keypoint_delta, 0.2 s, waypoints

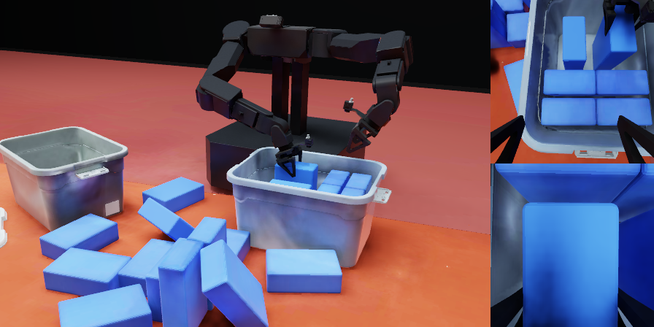R 186 647 1692, 38 91 -17, -38 -1 -92, 67. L 341 475 1475, -52 82 22, 39 -1 92, 98. Camera 879, 0 34 94, 100 0 0

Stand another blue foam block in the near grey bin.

R502514501486498464516501539 L500500500502500504498500496
